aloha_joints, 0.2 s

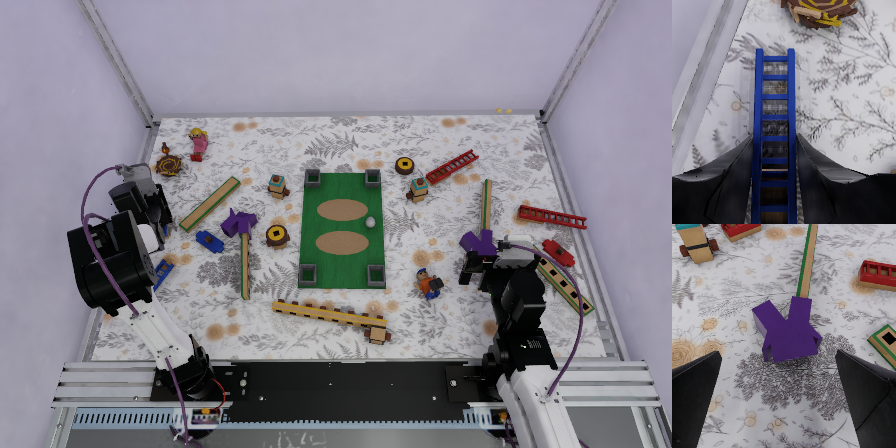R joints 1 15 1 1 3 0, 248 -307 97, 97 -3 -22, -2 -100 3, 90. L joints 25 107 46 31 7 5, 423 483 22, 83 26 -50, 28 -96 -2, 31. Camera -169 11 944, 51 1 -86, 1 -100 -1
[0.428, 1.872, 0.795, 0.538, 0.120, 0.089, 0.34, 0.026, 0.270, 0.024, 0.022, 0.055, -0.007, 1.00]

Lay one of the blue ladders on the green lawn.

[0.432, 1.824, 0.810, 0.474, 0.131, 0.083, 0.00, -0.039, 0.281, 0.052, -0.011, -0.055, 0.022, 1.00]
